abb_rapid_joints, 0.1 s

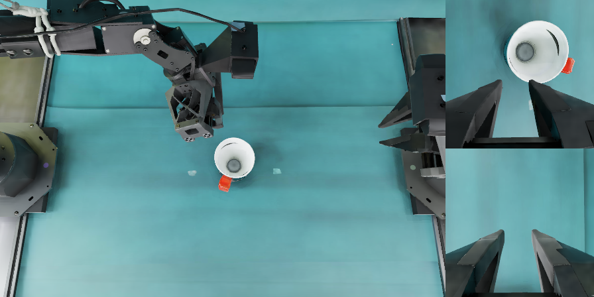R joints -4 -46 48 -3 60 -2, 22 -250 202, 8 45 -89, 100 -2 7, 21. L joints 16 5 10 -22 53 21, 59 15 177, -19 -43 -88, -98 0 21, 21. Camera -135 0 680, 27 2 -96, 0 -100 -2
T_ROB_R: MoveAbsJ [-3.8,-46.1,48.5,-3.0,60.5,-2.2], vmax, fine, tool0;
T_ROB_R: g_MoveTo 21.2;
T_ROB_L: MoveAbsJ [15.5,5.0,9.5,-21.6,53.4,21.5], vmax, fine, tool0;
T_ROB_L: g_MoveTo 21.1;

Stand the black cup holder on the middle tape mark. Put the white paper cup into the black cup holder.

Stop;
